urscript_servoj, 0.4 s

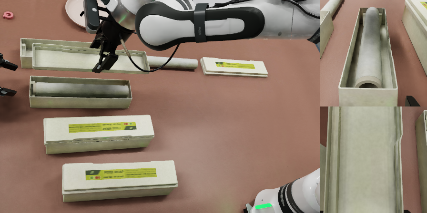R joints 24 32 28 -95 -1 137 -44, 450 53 204, -3 31 -95, 100 3 -2, 80. L joints 65 69 -64 -141 -5 164 109, 453 267 76, 0 -90 -44, -100 -1 1, 89. Camera -113 183 892, 48 -36 -80, -17 -93 32
servoj([0.4249, 0.5563, 0.4943, -1.6643, -0.0105, 2.3886, -0.7642]) # right
rq_move(27) # right
servoj([1.1396, 1.2062, -1.1171, -2.4619, -0.0909, 2.8556, 1.9049]) # left
rq_move(0) # left

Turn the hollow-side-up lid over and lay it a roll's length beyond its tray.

servoj([0.4140, 0.5192, 0.4907, -1.7208, -0.0433, 2.4114, -0.7349]) # right
rq_move(141) # right
servoj([1.2998, 1.3898, -1.2146, -2.5068, -0.1405, 2.7653, 1.9823]) # left
